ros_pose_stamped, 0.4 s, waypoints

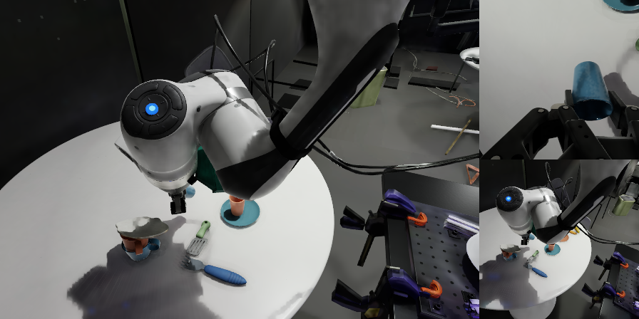R 666 77 109, 29 -45 -84, -44 72 -54, 41. Camera 390 455 533, 27 -75 -60, -94 -33 0
pose: {position: {x: 0.6664, y: 0.0767, z: 0.1087}, orientation: {x: -0.261, y: 0.924, z: -0.268, w: 0.080}}
gripper: {position: 0.0406}

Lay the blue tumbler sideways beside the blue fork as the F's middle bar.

pose: {position: {x: 0.6093, y: 0.1051, z: 0.1168}, orientation: {x: -0.481, y: 0.794, z: -0.353, w: -0.116}}
gripper: {position: 0.0001}
